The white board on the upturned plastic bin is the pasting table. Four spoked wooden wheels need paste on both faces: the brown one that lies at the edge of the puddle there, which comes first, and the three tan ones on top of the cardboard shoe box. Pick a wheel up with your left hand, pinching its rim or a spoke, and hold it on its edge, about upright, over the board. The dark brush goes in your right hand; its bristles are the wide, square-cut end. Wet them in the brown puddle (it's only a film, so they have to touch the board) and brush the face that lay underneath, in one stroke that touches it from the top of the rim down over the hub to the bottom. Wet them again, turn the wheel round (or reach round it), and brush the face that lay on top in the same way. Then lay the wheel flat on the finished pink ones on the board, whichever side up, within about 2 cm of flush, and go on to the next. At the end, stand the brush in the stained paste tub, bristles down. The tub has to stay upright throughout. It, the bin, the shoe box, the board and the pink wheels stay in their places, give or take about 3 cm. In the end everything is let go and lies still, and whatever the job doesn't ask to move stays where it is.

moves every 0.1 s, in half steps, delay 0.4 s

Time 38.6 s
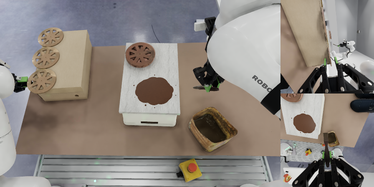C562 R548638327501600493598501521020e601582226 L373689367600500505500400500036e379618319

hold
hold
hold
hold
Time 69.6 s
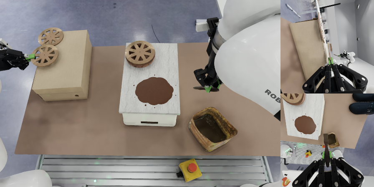C562 R548638326500600498598501520020e607582224 L372683397598500519500400501005e371617315

L556460489482498499494
L558458489484498501494
L553464488482498499494
L553466488482498497494
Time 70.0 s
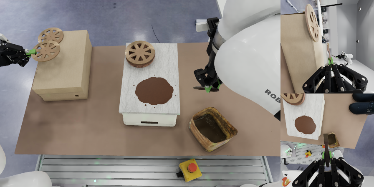C562 R548638326500600498598501520020e607582224 L379674396598501519499400510005e375608309

L554462490482498499494
L556462489482498499494
L556462489482498499494
L555464488482498499494
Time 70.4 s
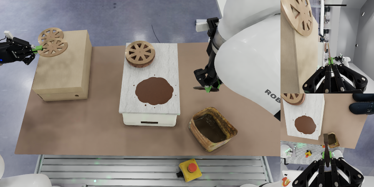C562 R548638326500600498598501520020e607582224 L391666393598503519498403523005e382598301

L556466491480498499494
L558466489480498499494
L558472489480496501494
L558472489480496501494
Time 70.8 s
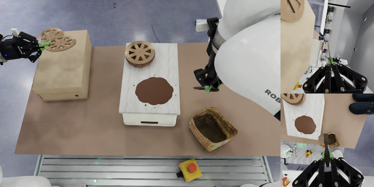C562 R548638326500600498598501520020e607582224 L403658391598505520497406535005e387591291

L561474487478496499494
L562476490478496499494
R482506501496500499490 L562480492478494500494
R461512504494500499490 L564478492476494500494
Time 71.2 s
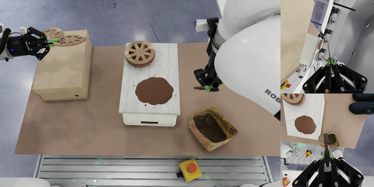C562 R548638326500600498598501520020e607582224 L416651389598508520497413549005e390585281

R438516506490500498490 L564482490476494500494
R432516507490500498490 L564486490476494498494
R432514505490500498490 L564488492476494500494
R432514505490500496490 L564490492476492500494
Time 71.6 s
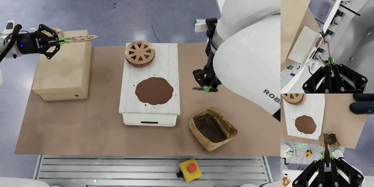C562 R546639326500600497598501521020e606582226 L429646386597512521496422563005e392582270

R432514505490500496490 L566492492476492500494
R432516505490500496490 L568494491474492500494
R442518507492500499490 L566496490474494500494
R450520510492500499490 L566498492473494502494
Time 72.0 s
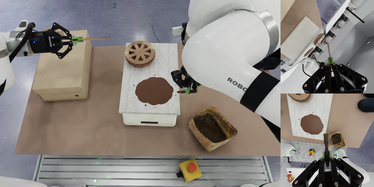C562 R532643327501600490598501521020e602579237 L443644383596517522494435576005e394581262

R468524513 L564502492473492502494
R479528515 L566502492473492502494
R492528513 L566502490474492500494
R496528512 L566502492474492500494
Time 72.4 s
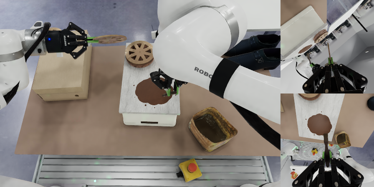C562 R519647328502599484598501521020e597577249 L458643381595522522491451587005e395580257

R498518510 L566502492473492502494
R499508506 L566500492473492502494
R499508506 L560500493476494500494
R499508504 L553502496478494500494
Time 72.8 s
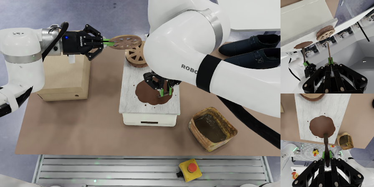C562 R515652331503598482598501521020e595577255 L472644378593528522488468594005e397580255

R502482500498500498490 L540502500482496499494
R503458496 L535502499486496500494
R500436510512500502490 L524502500490496500494
R500434524529500507490 L522500500492498501494
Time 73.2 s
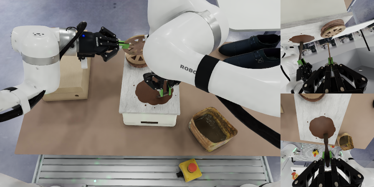C562 R515653331503598483598501521020e594577255 L485645376592534520483486598005e399580255

R503446531537502508490 L518498499492498499494
R502456529538502506490 L514502502492498499494
R498462536538500506490 L516502501494498501494
R499462534536500506490 L518500501494498501494
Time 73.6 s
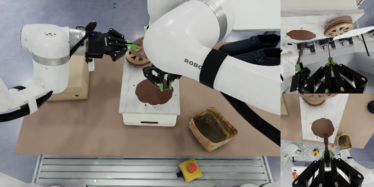C562 R515643333502599489598501521020e595577253 L491645375591536520481494598005e400580256

R503478519522500503490 L510500502
R501482516518500503490 L504500503
R499480522519500505490
R501474520521500505490
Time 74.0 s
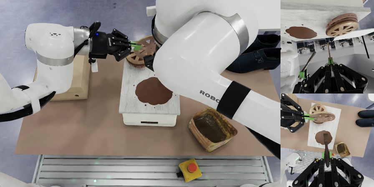C562 R514632340496598517598500521020e599578241 L495646375591538519480498598005e401580257

R502484511516500503490
R500488512512500502490
R500490512510502502490
R502488511510502502490
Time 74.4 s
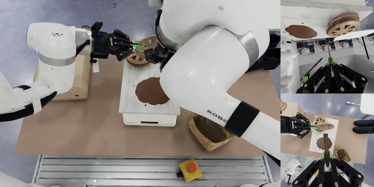C562 R514627344492594532598501521020e600579235 L495646374590538519480499598005e401580257

R501490508510500500490
R500492510510500502490
R500492510508500501490
R503496507
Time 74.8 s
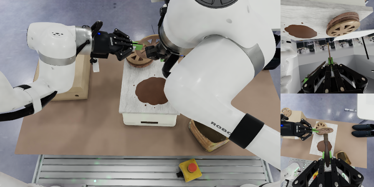C562 R514624346491591540598501521020e601580231 L495646375591538519480500598005e401580257

hold
hold
hold
hold
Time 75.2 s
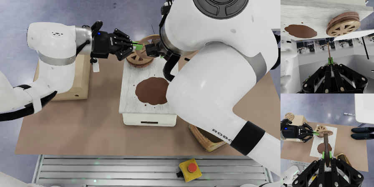C562 R514622347490588546598501521020e602580229 L496645375591538519480500598005e401580257

hold
hold
R496502514502500500490
R494506527504500501490
R494512525
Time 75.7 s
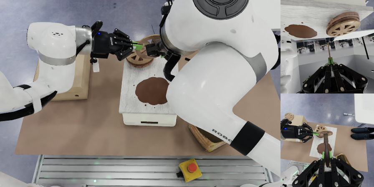C562 R514622347490588546598500521020e601580229 L496645375591538519480500598005e401580258

R494514513
R493520503
R494528501
R493538503
R491542503
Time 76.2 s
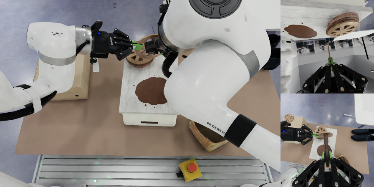C562 R513624351490588547598500521020e600580231 L495646375591538519479500598005e401580258

R489546502
R489548502
R489546502
R489548502
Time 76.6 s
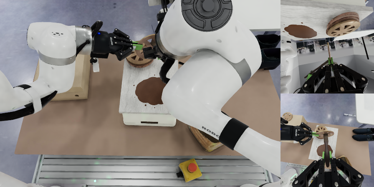C562 R512630351490588547598500521020e600580232 L495646375591538519479500598005e401580258

R487550504
R487550504
R487546504
R489542502
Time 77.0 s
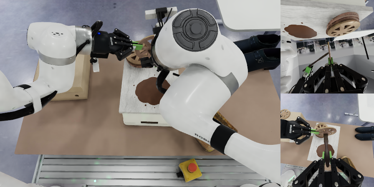C562 R510640351490588547598500521020e599580233 L496646375591538519480500598006e401580258

R492536501
R492532499
R501504478490502498490
R509480455480502497490 L495502505
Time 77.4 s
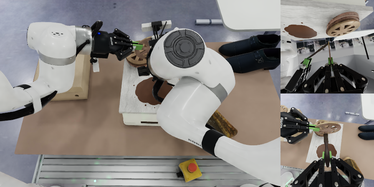C562 R507650350490588547598500521020e597579235 L496646375591538519480500598006e401580258

R515464442471500493490 L497502506
R519472444467498493490
R519486456462500494490 L500502502541518509494
R516488464462500494490 L500500502580534517494
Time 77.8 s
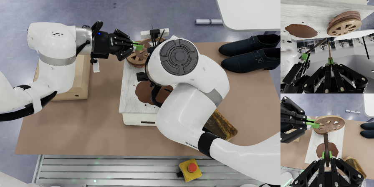C562 R507655348491590543598500520020e596579236 L496645374591538519480500598006e401580257

R516490462463498492490 L500500502591538516494
R514490462465500492490 L500502502593538517494
R516494466466500495490 L500502502593538517494
R513498470468500495490 L502502502594538517494
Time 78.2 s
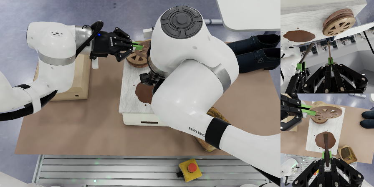C562 R511650337496598520598500520020e598578238 L495645375591538519490477597006e401580257

R506512487478500497490 L502500500594540517494
R500522502490498498490 L500500502594538519494
R498530512 L500500502594538519494
R500528512 L500502502594538519494
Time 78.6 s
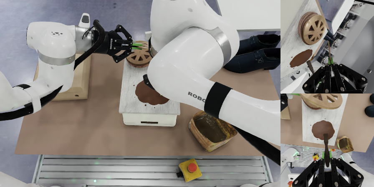C562 R515649330501600495598500520020e597577246 L495645375591538519521421558006e401580258

R499514506 L500502500593540517494
R499508504 L498502502594540517494
R499510504 L500502500594540519494
R499510504 L500500500596538519494
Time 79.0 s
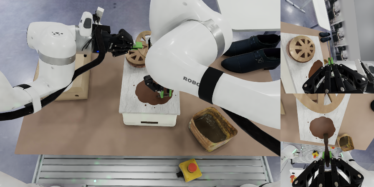C562 R515653330502599488598501521020e596577251 L496645375591538519541410485006e401580258

R501490494504500501490 L500500500594538519494
R503468484508500501490 L498500502594538517494
R499444494522500503490 L498500500553522509494
R494432509532502505490 L500500500514506502494
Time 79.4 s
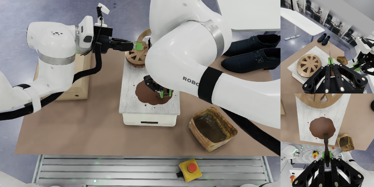C562 R515653330502599488598501521020e596577250 L496646375591538518536451421006e400580258

R496464512520502503490
R495474519520500503490
R488462537527500506490
R486442538537500508490
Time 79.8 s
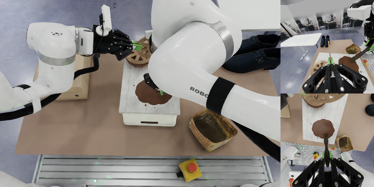C562 R514645330499600499598501521020e598578245 L495646375591538519520499402006e400580258

R491450529534502505490
R495476521520502503490
R495480519516500503490
R495472521517500505490
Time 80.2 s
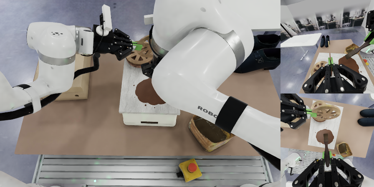C562 R512635336495598519598501521020e599578239 L495645375591538519520500402006e400580258

R493468519519500505490
R498480512514502502490
R498492510508502501490
R499492508506500501490
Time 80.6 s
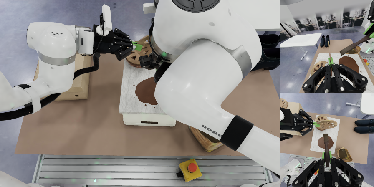C562 R510628341492594535598500521020e600579234 L495645375591538519520500402005e400580258

R497490508508500501490
R499486508510500502490
R499490506508502501490
R499488508508502501490
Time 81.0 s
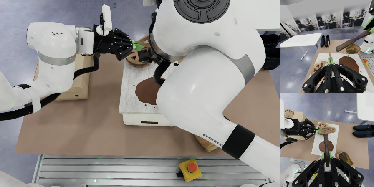C562 R509624344491590543598501521020e600580231 L495645375591538519520500402005e400580258

R499488508508500501490
R499492504506500501490
hold
hold
